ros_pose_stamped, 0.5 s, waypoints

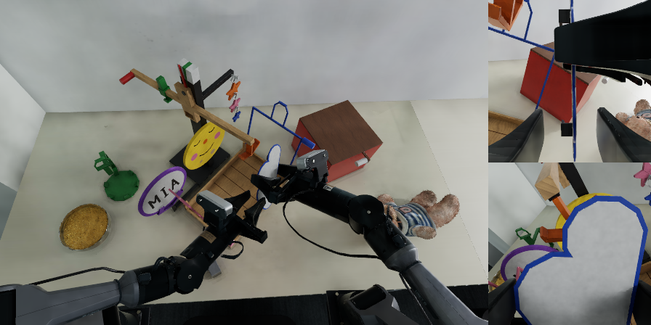R 281 -83 316, 60 71 -36, 51 -69 -51, 82. L 230 -45 291, 70 -68 -21, -60 -72 35, 36. Camera -3 4 895, 48 -5 -88, -7 -100 2
right_pose: {position: {x: 0.2807, y: -0.0832, z: 0.3163}, orientation: {x: -0.816, y: -0.120, z: -0.424, w: 0.374}}
right_gripper: {position: 0.0815}
left_pose: {position: {x: 0.2305, y: -0.0452, z: 0.2909}, orientation: {x: 0.763, y: -0.159, z: 0.528, w: 0.339}}
left_gripper: {position: 0.0359}

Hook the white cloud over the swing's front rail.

right_pose: {position: {x: 0.2807, y: -0.0832, z: 0.3163}, orientation: {x: -0.816, y: -0.120, z: -0.425, w: 0.373}}
right_gripper: {position: 0.0660}
left_pose: {position: {x: 0.2411, y: -0.0602, z: 0.2864}, orientation: {x: 0.763, y: -0.158, z: 0.524, w: 0.344}}
left_gripper: {position: 0.0361}
